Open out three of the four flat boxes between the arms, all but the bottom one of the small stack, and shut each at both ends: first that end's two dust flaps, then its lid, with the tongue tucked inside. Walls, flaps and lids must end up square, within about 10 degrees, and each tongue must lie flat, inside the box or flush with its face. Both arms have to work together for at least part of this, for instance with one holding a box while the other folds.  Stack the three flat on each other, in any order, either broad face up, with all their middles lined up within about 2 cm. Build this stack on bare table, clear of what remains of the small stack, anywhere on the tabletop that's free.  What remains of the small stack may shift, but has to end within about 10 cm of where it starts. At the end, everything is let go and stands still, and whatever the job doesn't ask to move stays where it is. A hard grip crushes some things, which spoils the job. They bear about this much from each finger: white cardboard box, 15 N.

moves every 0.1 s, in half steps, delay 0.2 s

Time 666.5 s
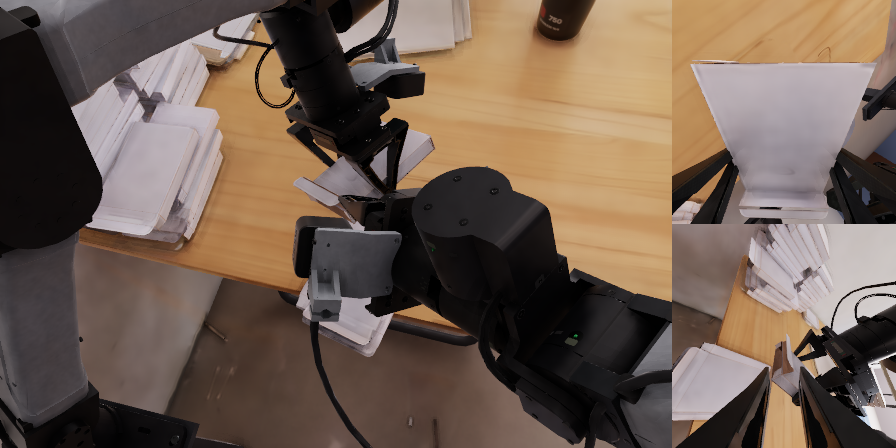C562 R490597307437545563520430569032 L495610324525590464560457433086

R504496507460526542500
R501498509460526542500
R499500513462526541500
R491504520472520530500
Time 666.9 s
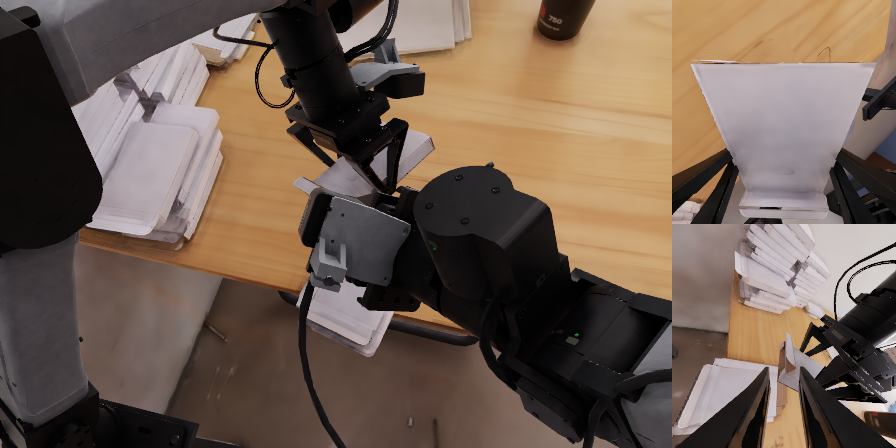C562 R491597307436544563539448576032 L495610324525590464560457433086

R484510527481512522500
R479514534489508512500
R476510537494504509500
R476494529495506510500
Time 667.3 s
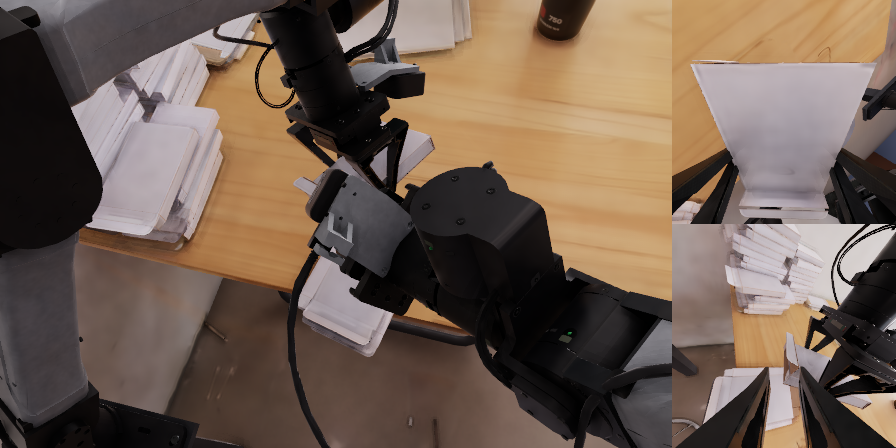C562 R490600308437545563551463578032 L495610324525590464560457433086

R475486521492508514500
R475484513488510519500 L507498496
R475482513483514522500 L507498496
R470482509479516527500 L507498496
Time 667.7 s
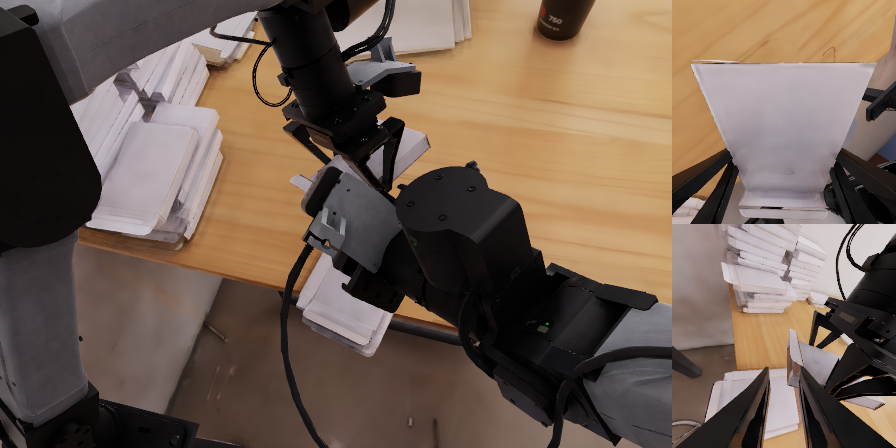C562 R489601309437545563553466578032 L494610325524591466561459432086

R467482507477518531500 L507498496
R467486504474520533500 L507498496
R472490504471520533500 L507498496
R473496503476518529500 L505498497
